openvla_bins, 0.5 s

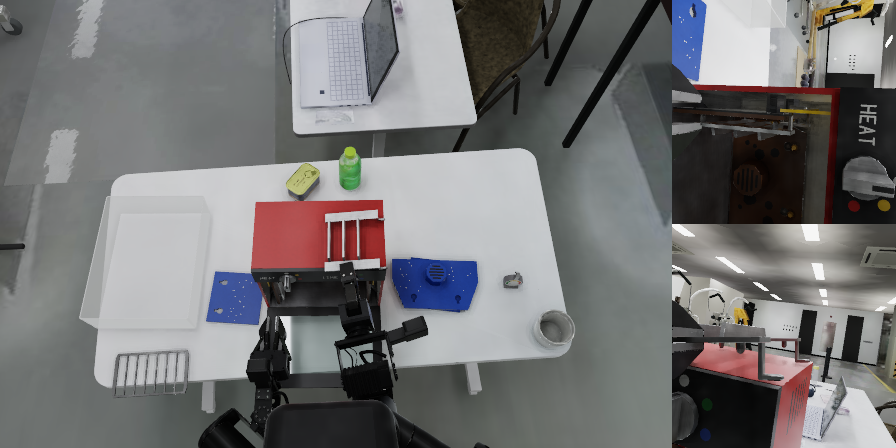R 23 93 1089, -17 -87 47, 17 44 88, 4. L -141 228 1241, 1 -80 60, 100 -4 -7, 16. Camera 1329, -2 -45 -89

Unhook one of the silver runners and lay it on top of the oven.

127 127 130 128 128 127 0 136 110 135 128 122 131 36
